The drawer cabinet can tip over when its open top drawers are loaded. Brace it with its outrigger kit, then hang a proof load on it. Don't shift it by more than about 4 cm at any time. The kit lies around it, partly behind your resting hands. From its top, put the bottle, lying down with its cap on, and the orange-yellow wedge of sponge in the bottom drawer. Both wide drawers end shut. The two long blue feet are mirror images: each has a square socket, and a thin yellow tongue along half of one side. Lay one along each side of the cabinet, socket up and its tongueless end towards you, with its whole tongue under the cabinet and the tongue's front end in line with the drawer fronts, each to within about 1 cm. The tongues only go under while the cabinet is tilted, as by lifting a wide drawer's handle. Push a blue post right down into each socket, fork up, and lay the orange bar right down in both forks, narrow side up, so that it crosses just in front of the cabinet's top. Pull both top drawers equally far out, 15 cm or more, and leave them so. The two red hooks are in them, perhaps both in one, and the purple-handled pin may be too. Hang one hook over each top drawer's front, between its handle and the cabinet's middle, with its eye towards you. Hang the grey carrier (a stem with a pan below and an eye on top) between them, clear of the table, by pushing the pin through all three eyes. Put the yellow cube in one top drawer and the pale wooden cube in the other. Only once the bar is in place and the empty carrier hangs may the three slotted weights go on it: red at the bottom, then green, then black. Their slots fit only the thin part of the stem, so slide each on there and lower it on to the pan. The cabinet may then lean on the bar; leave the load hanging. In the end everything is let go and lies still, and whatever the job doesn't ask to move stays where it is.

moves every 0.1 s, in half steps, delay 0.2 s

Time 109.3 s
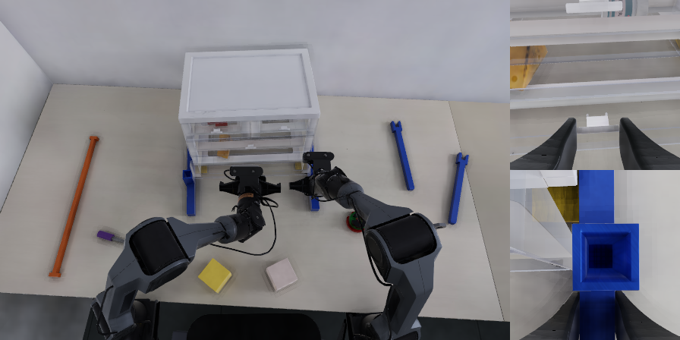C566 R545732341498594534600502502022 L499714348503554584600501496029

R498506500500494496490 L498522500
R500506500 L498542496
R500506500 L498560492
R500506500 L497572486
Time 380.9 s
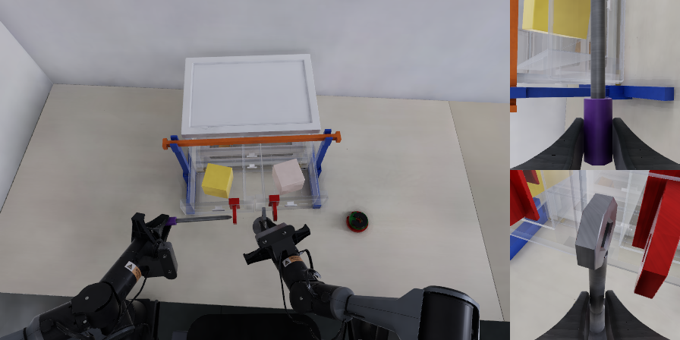C566 R506702305464550578590498543010 L448687302529549582503585448019

L492504500
L494504500
L494504498
L494504498
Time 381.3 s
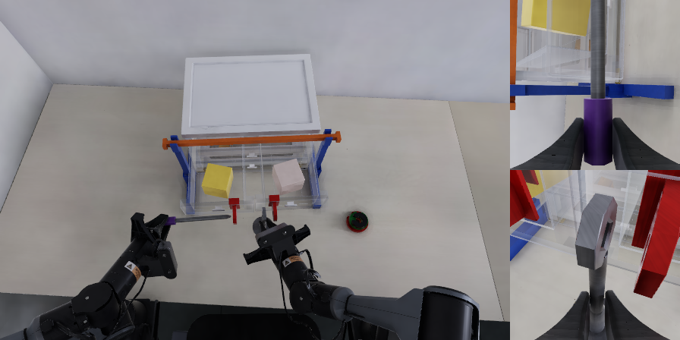C566 R506702305464550579591499542010 L448687303529549582504585448019

L494504500
L492504500
L492504500
L494504498
L494504498
L492504500
L490504501
L492504500
L492504500
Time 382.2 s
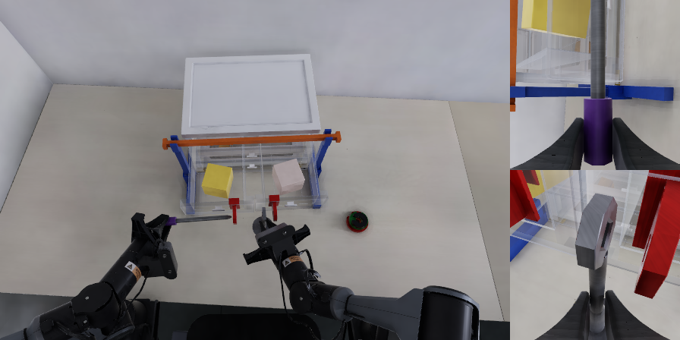C566 R506702305464550578591499542010 L449687302530549582504585448019

L492504500
L492504500
L492504500
L492504500
L492504500
L492504500
L492504500
L492504500
L492504500
L494502500
L494502500
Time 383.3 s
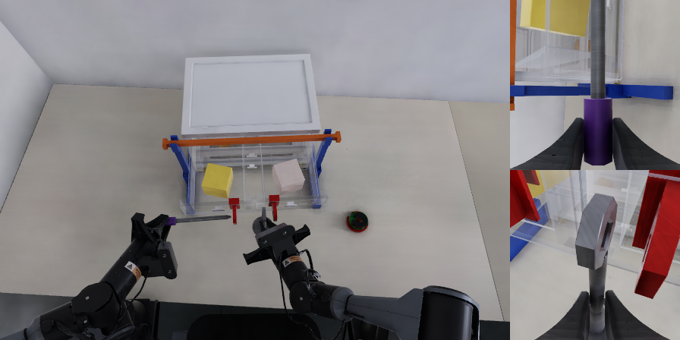C566 R506702305464550578591499542010 L448688302529549582504585448019

L496500500
L496500500
L500498498
L502494498
L508492500
L508494502
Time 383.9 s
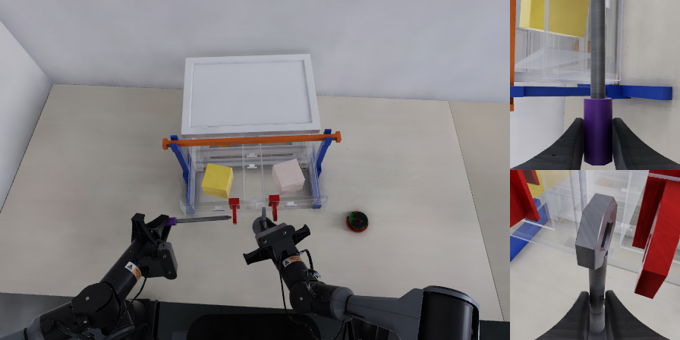C566 R506702305464550578591499542010 L449688302530549582503585448019

L510492503
L510492503
L506492504
L504492504
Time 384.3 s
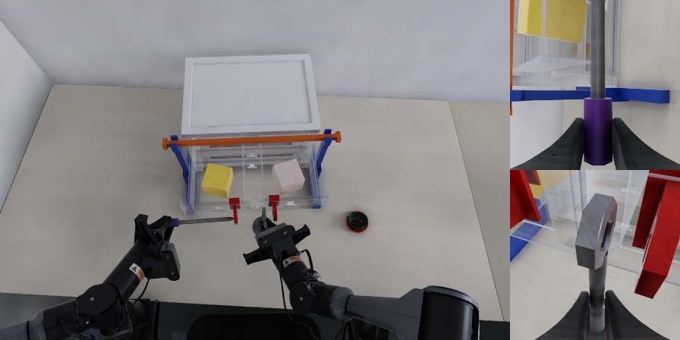C566 R506702305464550578591499542010 L451688302530549582503585447019

L500492504
L500492504
L500492504
L500492504
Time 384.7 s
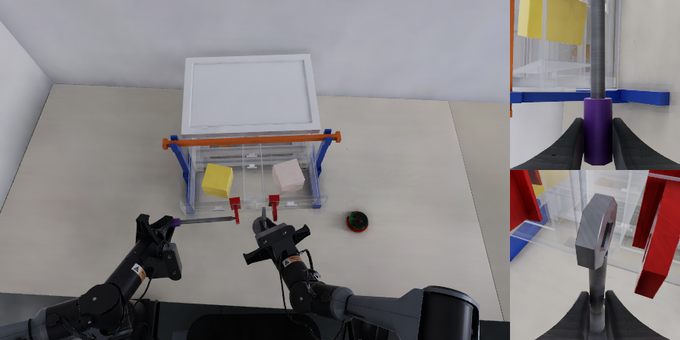C566 R506702305464550578591499542010 L451688302530549582504585448019

L500492504
L500492504
L500492504
L500492504
L498492504
L500492504
L500494504
L500494504
L498494504
L498494504
L498494504
L498494504
L498494504
L498494502
L498494502
L498494502
L500494502
L500494502
L500494502
L500496502
L500496502
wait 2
L498496502
L498496504
L498496504
L500498504
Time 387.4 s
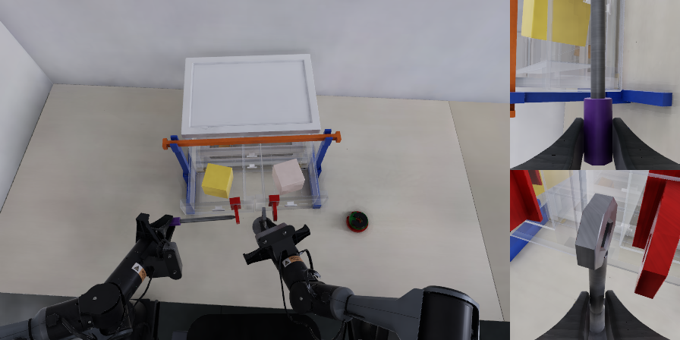C566 R506702305464550578591499542010 L451687302529549582504585448019

L504498504
L506498504
L506496502
L506498500
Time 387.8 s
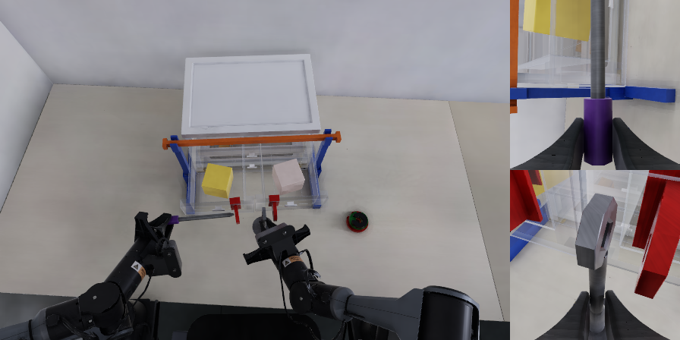C566 R506702305464550578591499542010 L450687303528549583504585448019

L506498500
L504500500
L504500500
L506500498
L504500498
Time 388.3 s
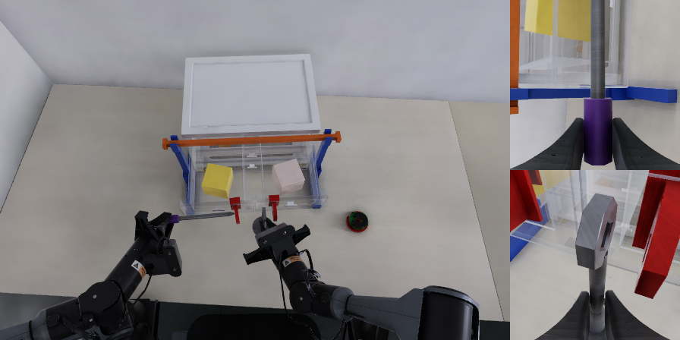C566 R506702305464550578591499542010 L450686303528549583504585448019

hold
hold
hold
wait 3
L504500500
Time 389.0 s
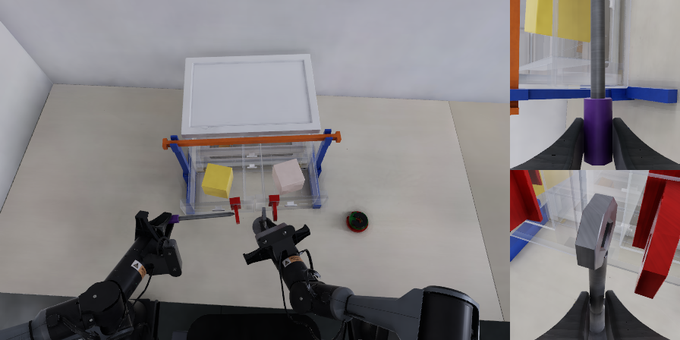C566 R506702305464550578591499542010 L450686303528549583504586448019

L506500498500502498490
L506500498
L506500498500504498490
L508500498
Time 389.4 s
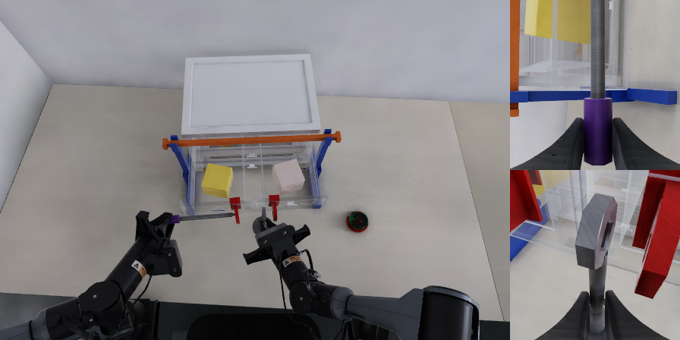C566 R506702305464550578591499542010 L451686303529549582504586448019

L508500498
hold
hold
hold
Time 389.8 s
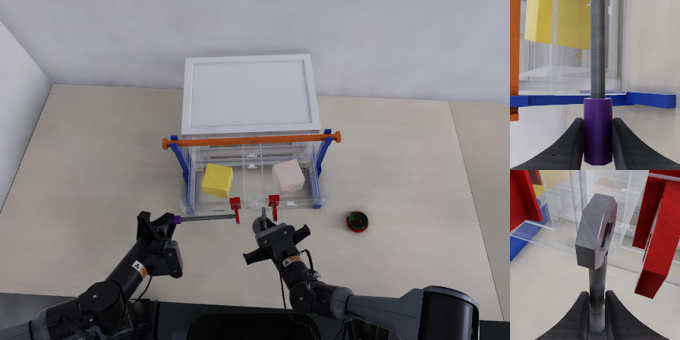C566 R506702305464550578591499542010 L452686303531549582503585448019

hold
hold
hold
hold
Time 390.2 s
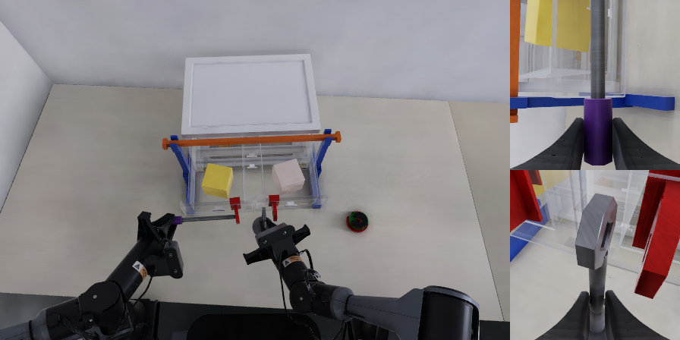C566 R506702305464550578591499542010 L452686303531549582504585448019

hold
L504498502
L510498503
L514498503
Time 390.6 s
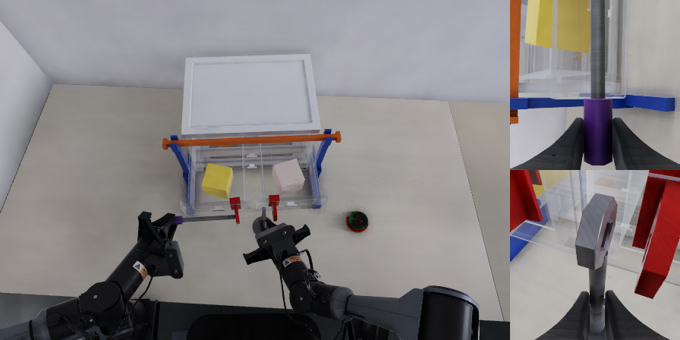C566 R506702305464550579591499542010 L453686303531549582503585448019

L512496503
L512496503502500502490
L514494503
L516494503
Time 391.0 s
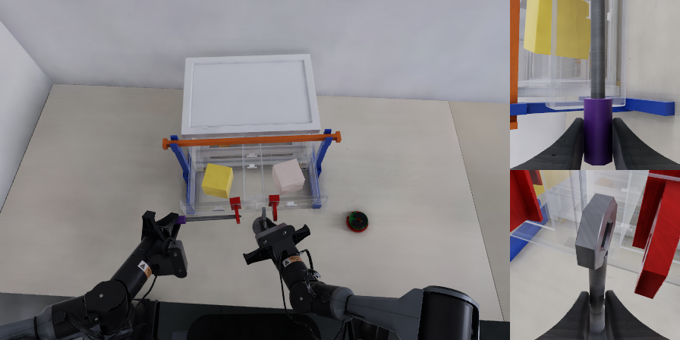C566 R506702305464550578591499542010 L455686303531549582503585448019

L512496501
L512496501
L514494501500500502490
L516494501
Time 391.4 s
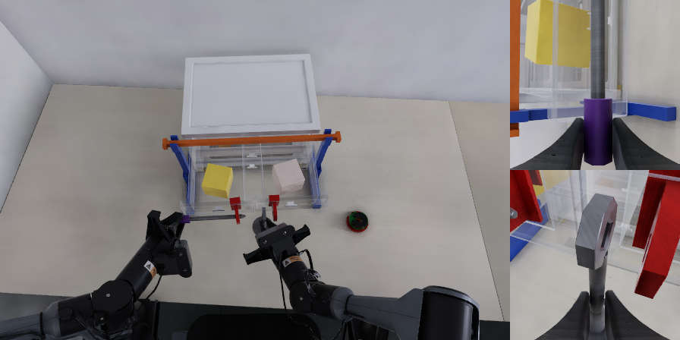C566 R506702305464550578591499542010 L457686303531549582502585448019

L512494501
L512494501
L514494503500498502490
L516494503
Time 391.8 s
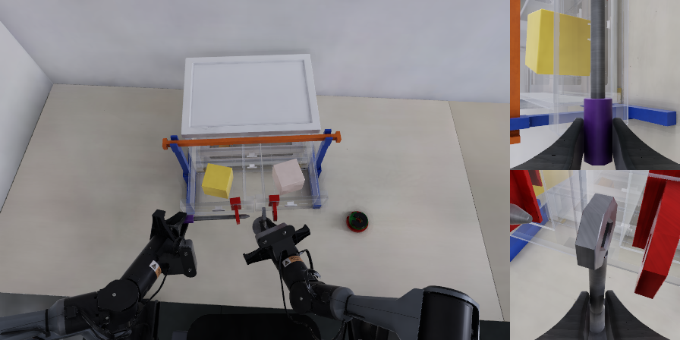C566 R506702305464550579591499542010 L460686303531549581501585448019

L512494503
L512494503502498502490
L512492503
L514492503
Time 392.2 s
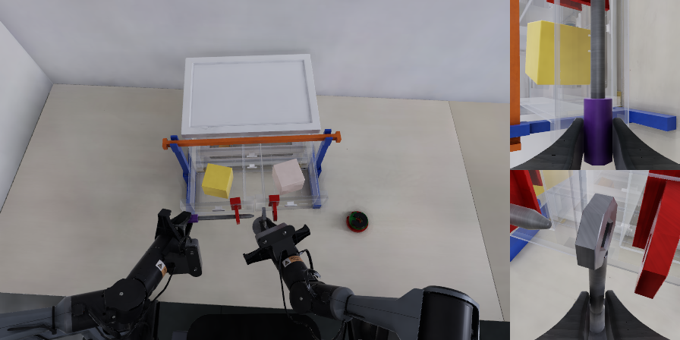C566 R506702305464550579591499542010 L462685303530550581500585447019

L510492503500498502490
L508494502
L508494502
L504496502
